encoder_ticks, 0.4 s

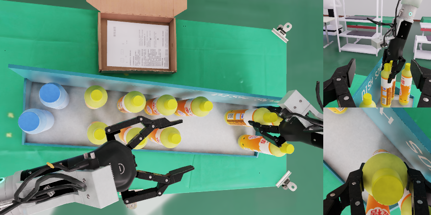R joints 127 -39 -118 80 -75 -50 70, 449 -285 210, 22 20 -96, 67 -74 0, 49. L joints -72 42 47 -54 25 80 17, 411 22 448, 22 -98 0, -98 -22 0, 75. Camera 464 180 889, 2 -26 -96, -3 -96 26
3497,1601,705,2953,1199,1484,2844,49,1227,2531,2587,1438,2331,2960,2245,75

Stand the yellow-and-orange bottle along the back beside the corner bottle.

3467,1593,703,2942,1192,1512,2839,32,1227,2531,2588,1438,2330,2959,2246,76
